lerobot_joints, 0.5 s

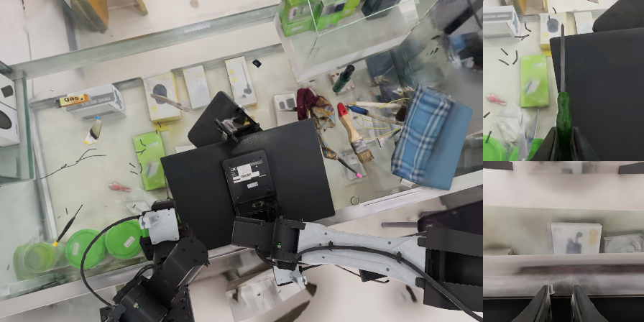R joints 69 104 62 -48 -1 -114, 109 -25 21, -1 0 -100, -4 100 0, 17. L joints -53 49 25 -29 -36 -38, 211 194 110, 76 -2 -65, -4 -100 -1, 10. Camera 154 48 842, 18 -4 -98, -22 -98 0
{"right_j1.pos": 68.8, "right_j2.pos": 103.7, "right_j3.pos": 61.7, "right_j4.pos": -48.0, "right_j5.pos": -0.7, "right_j6.pos": -113.7, "right_grip.pos": 17, "left_j1.pos": -52.9, "left_j2.pos": 49.3, "left_j3.pos": 24.8, "left_j4.pos": -29.5, "left_j5.pos": -36.2, "left_j6.pos": -38.3, "left_grip.pos": 11}

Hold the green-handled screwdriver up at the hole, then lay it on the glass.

{"right_j1.pos": 68.9, "right_j2.pos": 102.3, "right_j3.pos": 60.8, "right_j4.pos": -49.1, "right_j5.pos": -0.3, "right_j6.pos": -113.1, "right_grip.pos": 18, "left_j1.pos": -52.9, "left_j2.pos": 49.3, "left_j3.pos": 24.8, "left_j4.pos": -29.5, "left_j5.pos": -36.2, "left_j6.pos": -38.3, "left_grip.pos": 0}
